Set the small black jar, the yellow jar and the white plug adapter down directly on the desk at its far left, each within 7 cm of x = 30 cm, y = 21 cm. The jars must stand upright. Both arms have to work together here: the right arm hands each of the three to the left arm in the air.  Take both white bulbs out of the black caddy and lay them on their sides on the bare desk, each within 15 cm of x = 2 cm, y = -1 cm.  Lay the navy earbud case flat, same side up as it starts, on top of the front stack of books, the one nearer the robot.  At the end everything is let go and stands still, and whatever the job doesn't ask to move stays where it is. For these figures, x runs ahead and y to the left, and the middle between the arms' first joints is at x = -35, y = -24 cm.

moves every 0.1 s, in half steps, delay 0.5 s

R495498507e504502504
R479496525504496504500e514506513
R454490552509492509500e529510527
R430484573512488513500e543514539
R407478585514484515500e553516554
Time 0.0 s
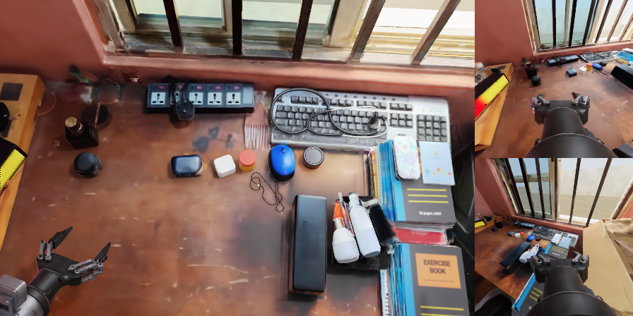C567 R616685286474557578595500532090e604656147 L427721300529558576594498466090e413672153

R388474591514484517500e560514566
R374474591510484519500e565508577
R359476585506482517500e569500591
R353480573500482516500e570490599
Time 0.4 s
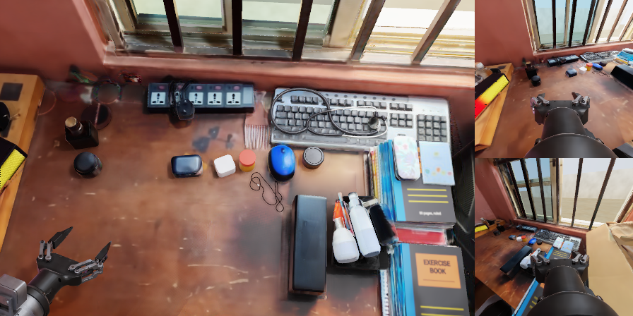C567 R611683294469553579594503534090e607657151 L427721300529558576594498466090e413672153

R352490557496482515500e566476605
R360508540489486509500e560462606
R372526521480490504500e552448605
R390542505476492499500e544434602
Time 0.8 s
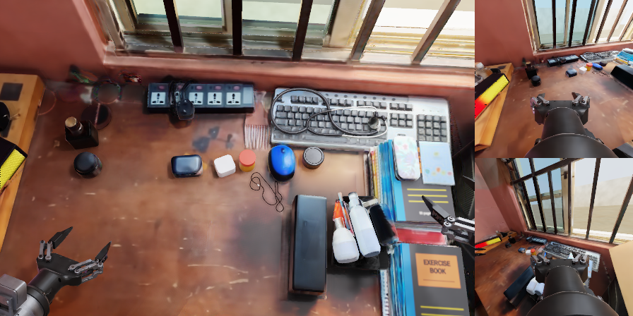C567 R588678313455541580589511544090e620659165 L427721300529558576594498466090e413672153

R418562489473496491500e535422593
R451578475470502483500e524412582
R484586464467506476500e514406571
R515588454469510471500e505404558
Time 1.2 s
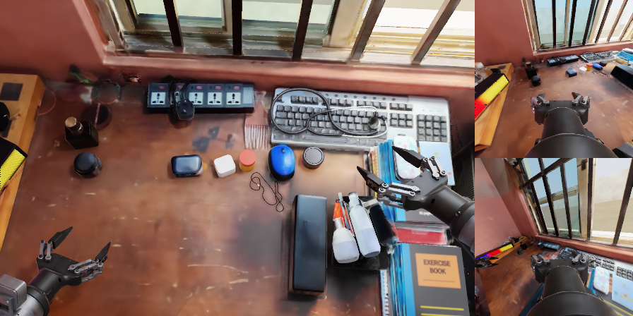C567 R557678325444542571583524551090e634651189 L427721300529558576594498466090e413672153

R538584447470514469500e497408545
R570580442470520465500e490402533
R578562443474518467500e487414524
R577546449479516472500e486430516
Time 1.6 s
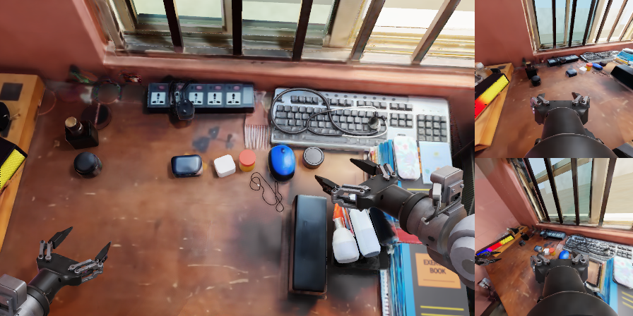C567 R547693322452563561587525543090e640634206 L427721300529558576594498466090e413672153

R567534454483514476500e485442510
R554522466488512481500e489458505
R530510478493506491500e492476501
R511502491e498490498
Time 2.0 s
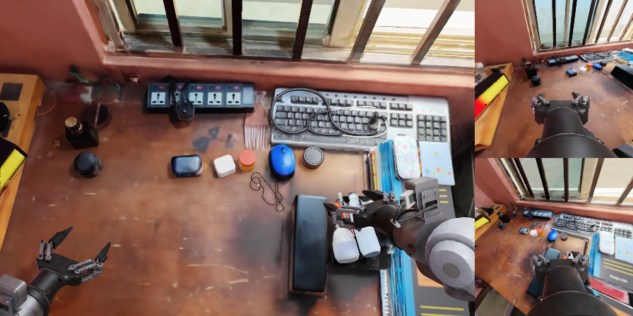C567 R557708313473581552595513529090e639618214 L427721300529558576594498466090e413672153

hold
hold
hold
hold
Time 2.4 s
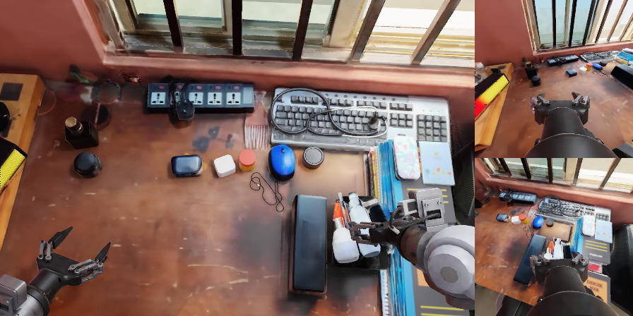C567 R570714304491590544598500519090e636607216 L427721300529558576594498466090e413672153

hold
hold
hold
R498512504500500500463
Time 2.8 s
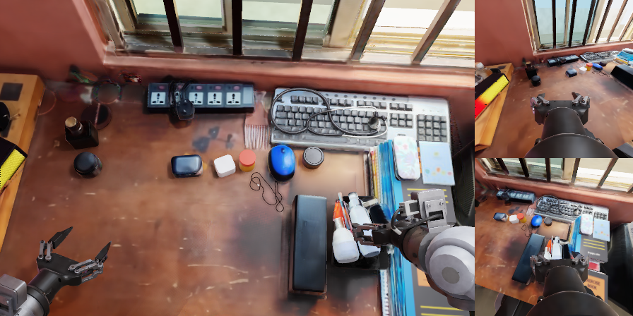C567 R571714304491590544598500519090e636606216 L427721300529558576594498466090e413672153

R497522510500500500463
R500528514500502500473e491482547
R500528516500504498491e488474552
R501528512
R499528512
R502526516
R500526516
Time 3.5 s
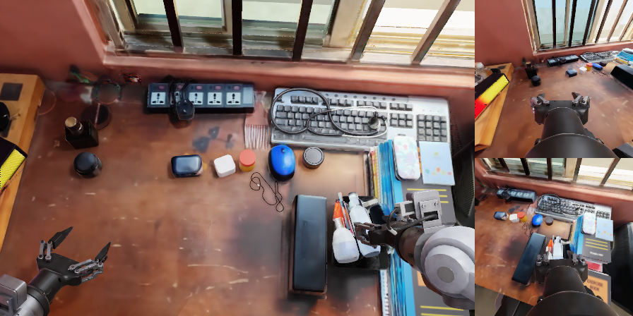C567 R569718305491589544598501518055e636606220 L427721300529558576594498466090e413672153

R501518512
R501518510500502500500
R500522514
R500528514
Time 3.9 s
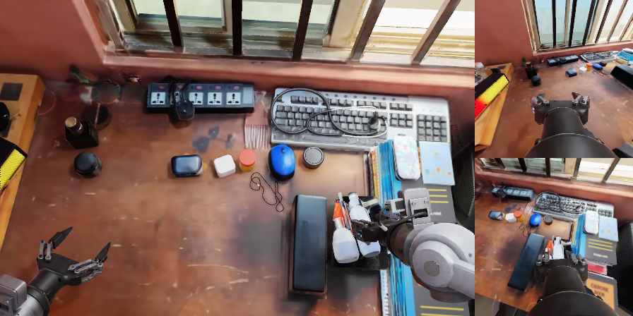C567 R569723307492590543598500518054e634604229 L427721300529558576594498466090e413672153

R503518510
R505506506500502500472
R503500506502502500472
R502500504502500500481
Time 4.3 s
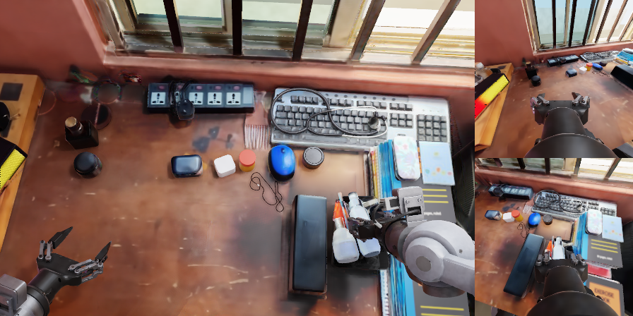C567 R569727309492590543599500517054e633604234 L427721300529558576594498466090e413672153

R502500502500500500487
R502500502500500500487
R502500502500500500487
R502474502
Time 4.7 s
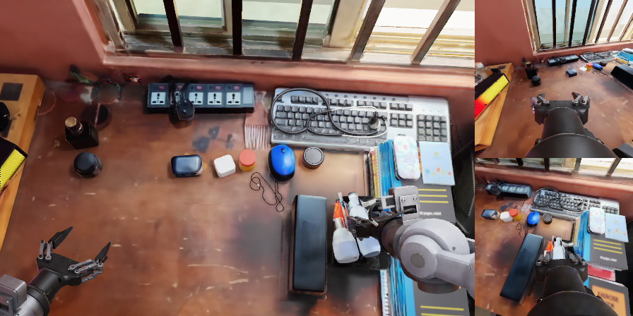C567 R568730310493590543599500516039e632604238 L427721300529558576594498466090e413672153

R502448502
R479422506
R460412505
R436416507
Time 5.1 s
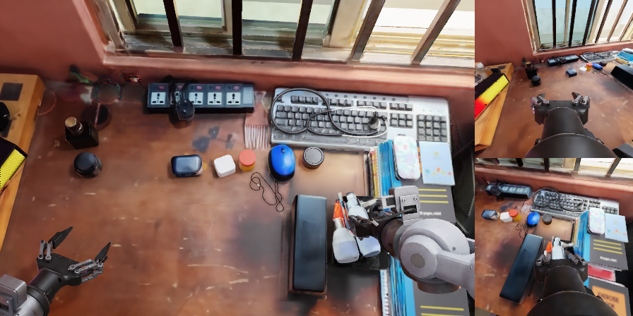C567 R568730310492590543599501516039e633604236 L427721300529558576594498466090e413672153

R424426509
R450458506
R482486502
hold
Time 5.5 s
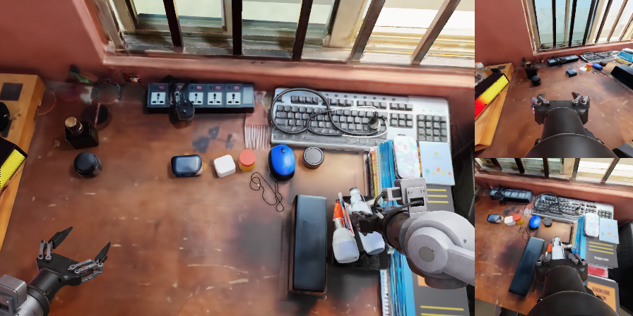C567 R566716311493590542599501515039e632600233 L427721300529558576594498466090e413672153

hold
hold
hold
hold
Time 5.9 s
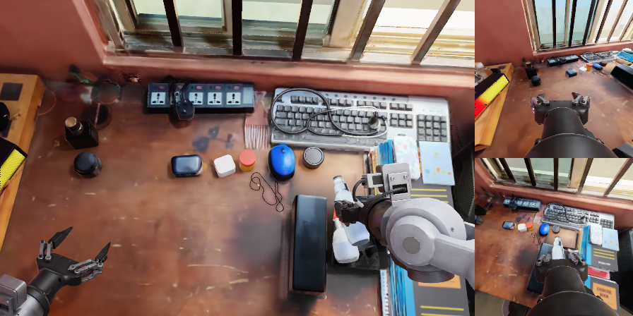C567 R557707312492590543599500516039e627593237 L427721300529558576594498466090e413672153

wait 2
R501502506500498498490e495496509
R496506521501492492490e486492532
R487514544503482488490e473492562
R471524560504472483490e460496589
R444536569504464483490e447508613
R405550569502456486490e432526631
R366564562501452490490e420550640
R326574542498448498490e410576641
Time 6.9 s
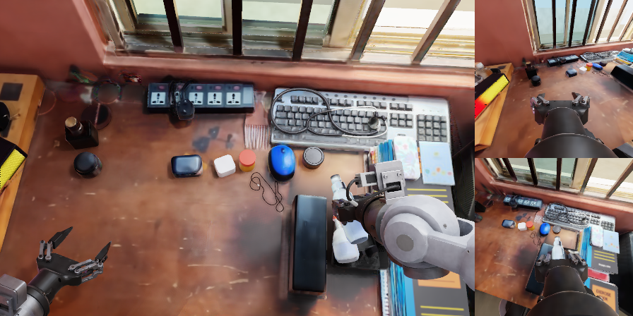C567 R555708314494590543598497521039e625592242 L427721300529558576594498466090e413672153

R292580516497448506490e404600630
R278576491495454513490e400616612
R273566466494458517490e402624590
R289548454494466519490e409622565
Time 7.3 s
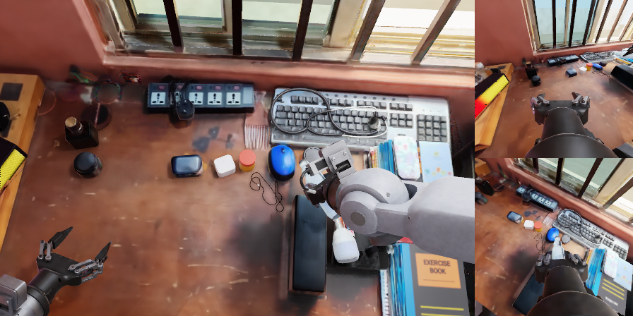C567 R536718328490590543584484552039e610598268 L427721300529558576594498466090e413672153

R321532448494474519490e422606543
R364518457494482517490e440582525
R421510475495490509490e465550512
R471504495e486520504
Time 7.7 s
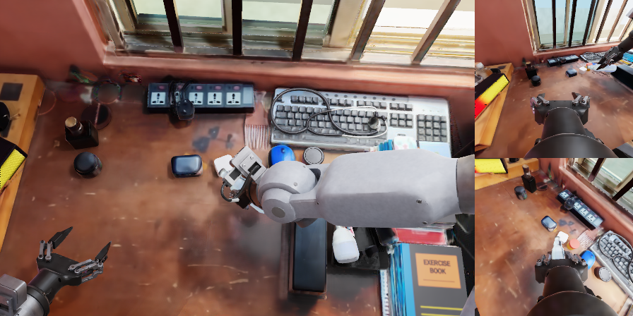C567 R491733327469589534561491579039e591617291 L427721300529558576594498466090e413672153

R494500505
R503500506
R502500504
hold
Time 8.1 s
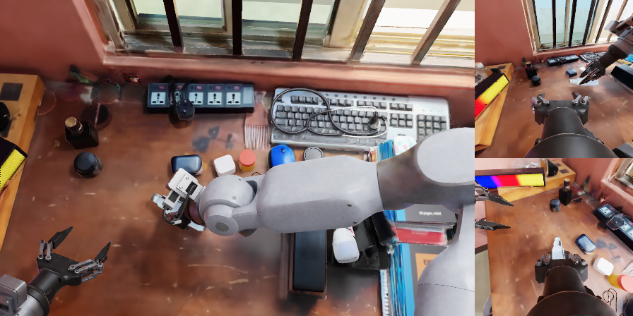C567 R462738317456586524549500587039e579634298 L427721300529558576594498466090e413672153

hold
R502512504
R500524504500502502490
R502532500e484494504
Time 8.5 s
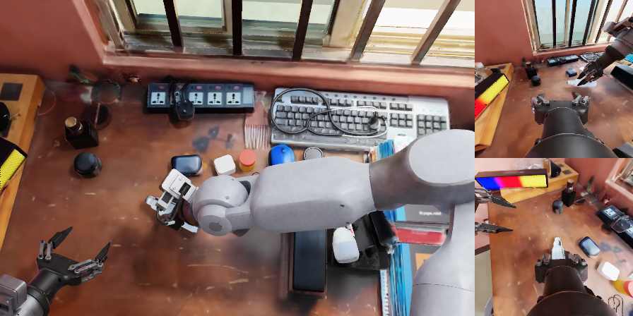C567 R461738317456586524549501587039e577636299 L427721300529558576594498466090e413672153

R502530498e481486506
R504514502502500498516
R502504502502500500516
R502504498500500500513
R502502496
R502502496
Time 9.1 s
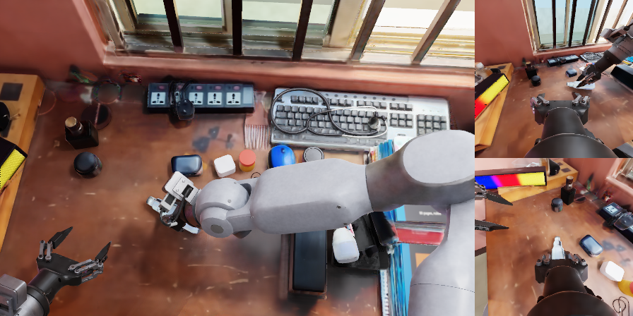C567 R461743318455586525549501587039e576636299 L427721300529558576594498466090e413672153

R502502496
hold
R500476498
R500448500
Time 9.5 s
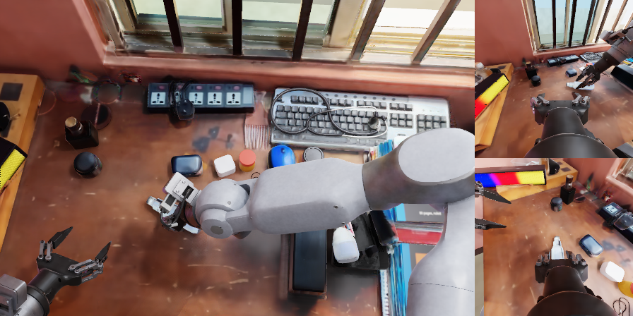C567 R461743318455585526550500587053e575635299 L427721300529558576594498466090e413672153

R498418504502500500512
R498406502502500500512
R496440502502498502508e502450496
R496478502e496474498
hold
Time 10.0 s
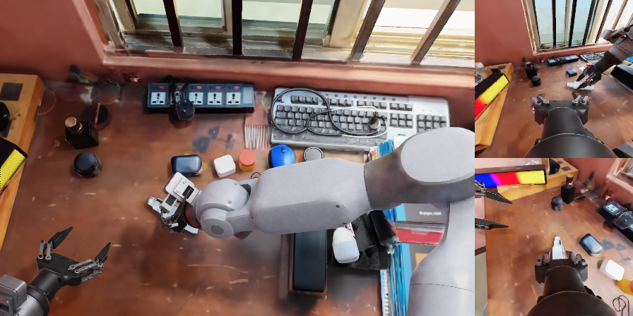C567 R462739318455586525550501587054e576632299 L427721300529558576594498466090e413672153

hold
hold
R517502504502502496500e506494497
R563504521503510492500e529478489
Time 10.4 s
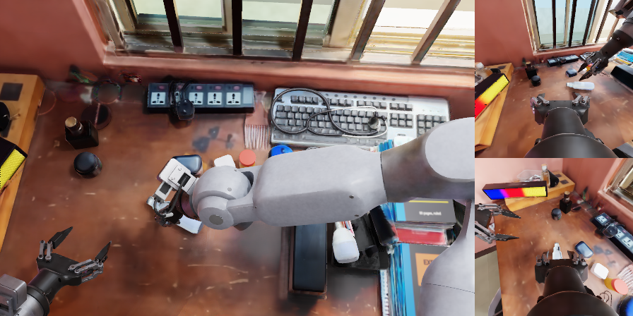C567 R462727318455585525550501587065e578624298 L427721300529558576594498466090e413672153

R628504542503522488500e561456473
R685500551504532481500e589438453
R724492541506538479500e607430431
R743484516502546482500e618428410
R748480486498552484500e622436387
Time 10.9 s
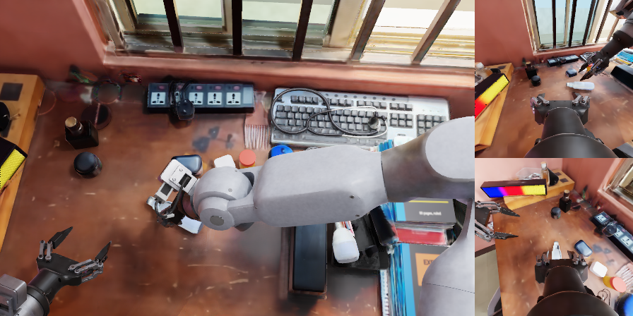C567 R467728319458587527552499586065e582621296 L427721300529558576594498466090e413672153

R728476452497552490500e618450370
R696478419494554497500e611468358
R649484396490550503500e594488358
R600490388489544509500e579506364
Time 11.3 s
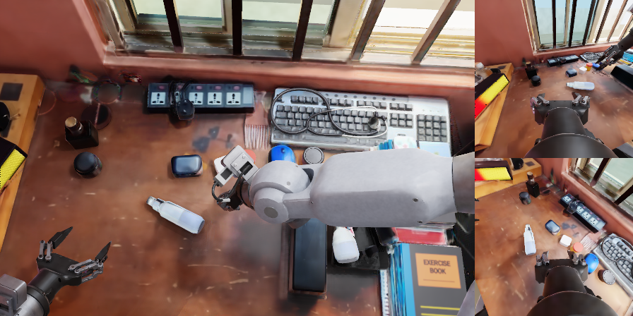C567 R511727328479590538573489567065e601610282 L427721300529558576594498466090e413672153

R558496391487538514500e562522378
R525498404490530515500e547530400
R506500427493522513500e532528426
R497500456495512507500e518520460
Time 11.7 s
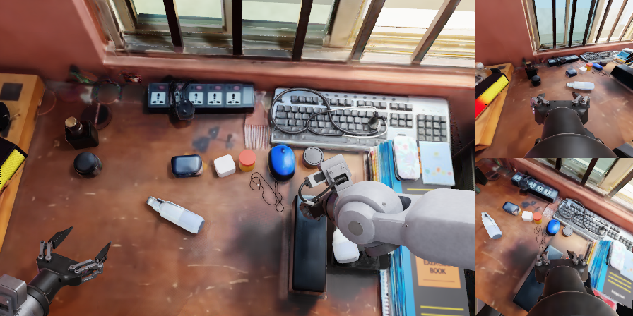C567 R549723317497592539591487538065e621602260 L427721300529558576594498466090e413672153

R496500482e506508485
hold
hold
hold
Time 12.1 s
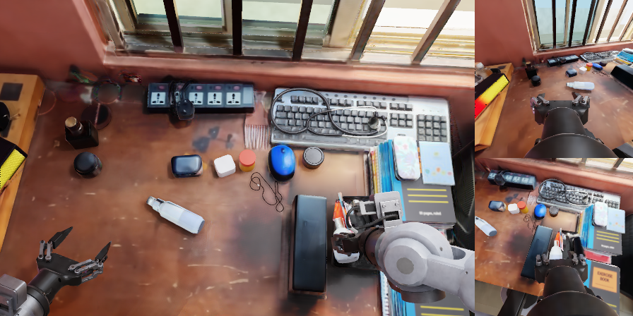C567 R561722297498595532599498514065e633606237 L427721300529558576594498466090e413672153

hold
R500510500
R500524500
R500530500500502502500
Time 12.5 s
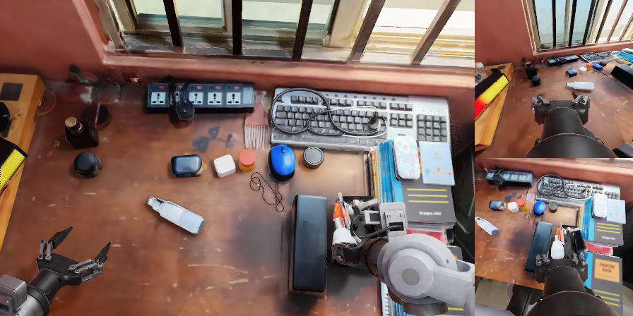C567 R560722293497595531599500511065e635608234 L427721300529558576594498466090e413672153

R502530502
R504532500
R504532500
R502532500
R502526502500502498500
R502514502502502500473
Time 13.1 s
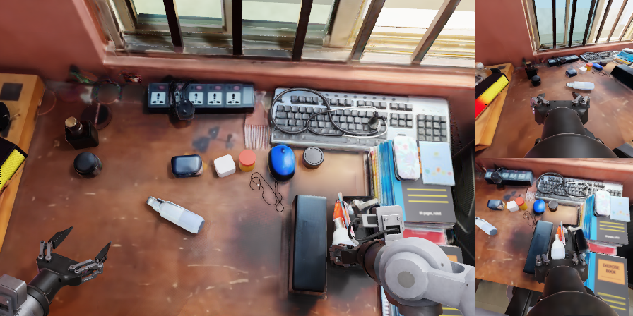C567 R560727293496595531600501510065e634609237 L427721300529558576594498466090e413672153

R502504504502500500473
R502502500500500500481
R500500500500500500487
R500500500500500500487
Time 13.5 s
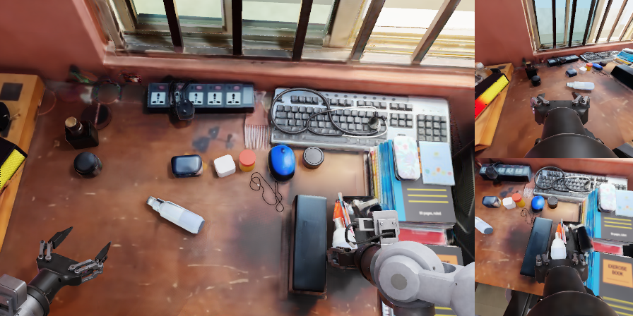C567 R560733292497595531600501509065e633610241 L427721300529558576594498466090e413672153

R500502500500500500487
R500476500
R500450500
R480422504502490500490
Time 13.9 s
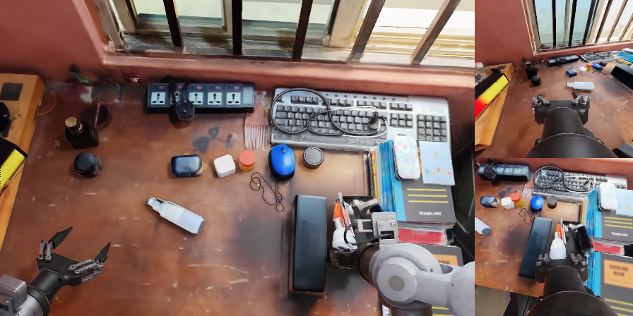C567 R560733293497595532600501509051e633610240 L427721300529558576594498466090e413672153

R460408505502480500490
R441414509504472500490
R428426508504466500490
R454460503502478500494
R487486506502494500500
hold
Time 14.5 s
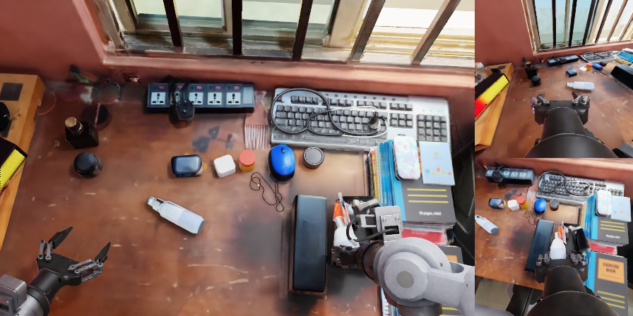C567 R557720292495595530599501515051e633606236 L427721300529558576594498466090e413672153

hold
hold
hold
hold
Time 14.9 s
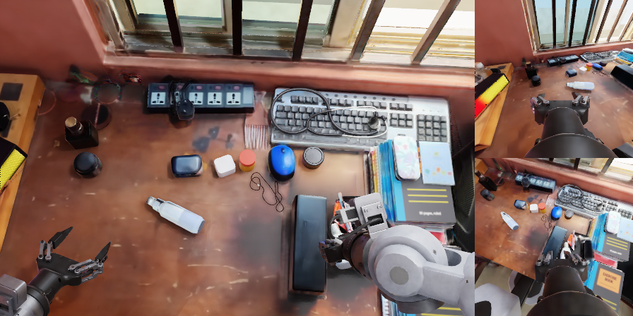C567 R548711293490595530596500530038e630599238 L427721300529558576594498466090e413672153

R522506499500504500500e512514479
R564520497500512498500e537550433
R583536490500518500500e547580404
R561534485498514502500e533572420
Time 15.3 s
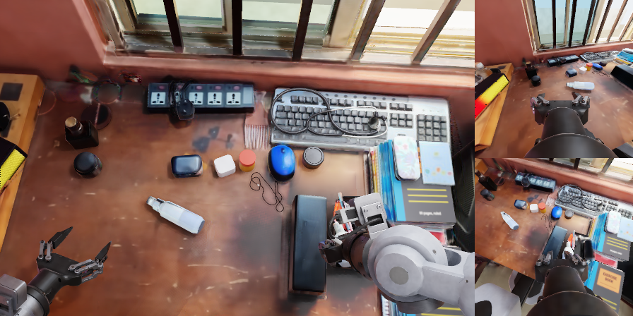C567 R548711293490595530596500530038e631600237 L427721300529558576594498466090e413672153

R525518489498508500500e514534464
R506504499
hold
hold
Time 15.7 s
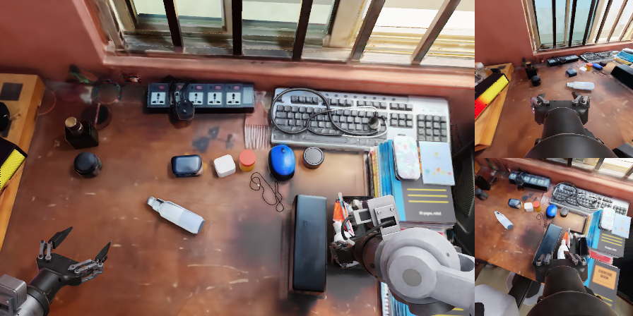C567 R558715292493595531597500524038e635606230 L427721300529558576594498466090e413672153

hold
R502512500500500500528
R500524500500500500528
R500530498500500500519
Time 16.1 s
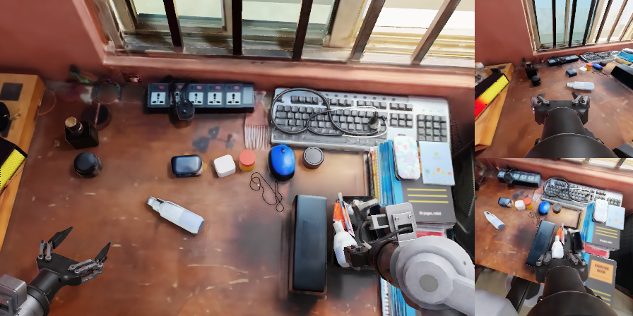C567 R561717291494595530598500520038e638613223 L427721300529558576594498466090e413672153

R502530498500500500505
R502532498e489476529
R504532500498502500500e488472534
R506532497
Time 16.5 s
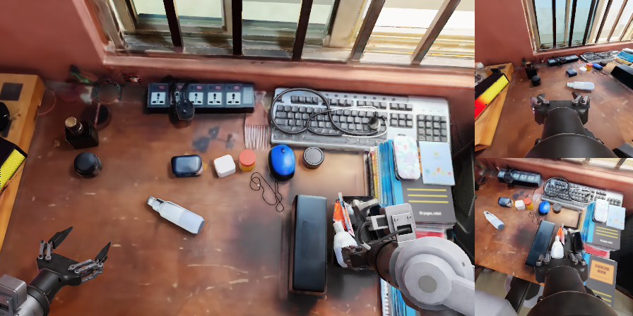C567 R561719291494595531598500520061e637612224 L427721300529558576594498466090e413672153

R504532500
R502520500
R502520500
R500524502500502500500
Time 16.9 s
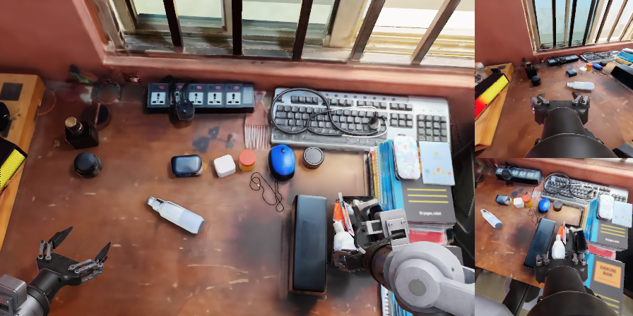C567 R560724291493595531598500520065e636611229 L427721300529558576594498466090e413672153

R502530500
R502520502
R500500500
R500500500
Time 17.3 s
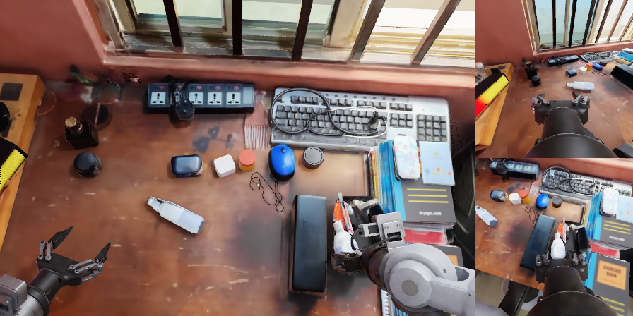C567 R561730290494595531598500520065e635609234 L427721300529558576594498466090e413672153

R494502505
R500506502
hold
hold
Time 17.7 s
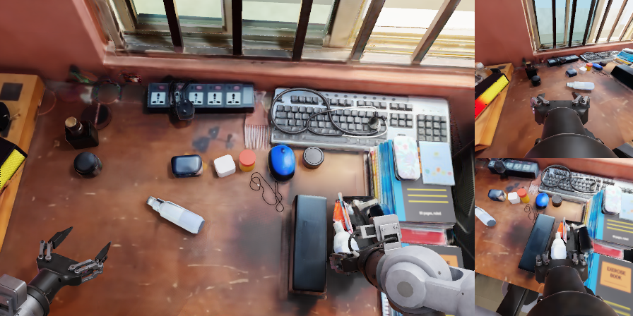C567 R561732290494595530598500519065e634610237 L427721300529558576594498466090e413672153

R504500504505502491500
R506500503506504481500
R497506494503502477496
R498508498503500477500
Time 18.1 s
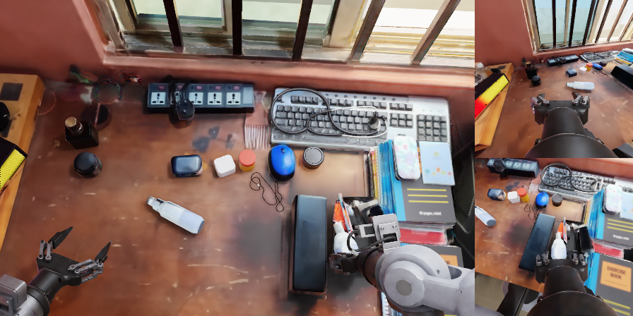C567 R560732290494595530598500519065e633609241 L427721300529558576594498466090e413672153

R495506494501500488500
R496502496
hold
hold
hold
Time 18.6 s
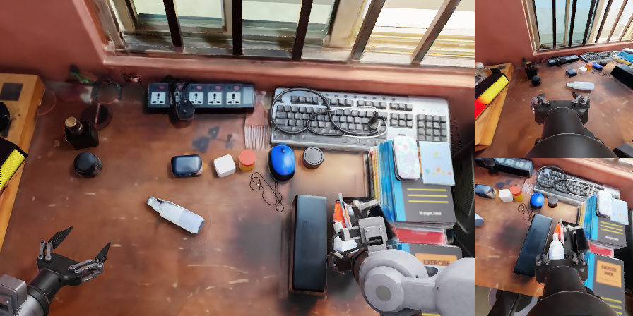C567 R562733292510593534598484515063e628607251 L427721300529558576594498466090e413672153

R500500498500500500476
R500500498500500500476
R500500498500500500483
R500500500500500500488
R500500500500500500488
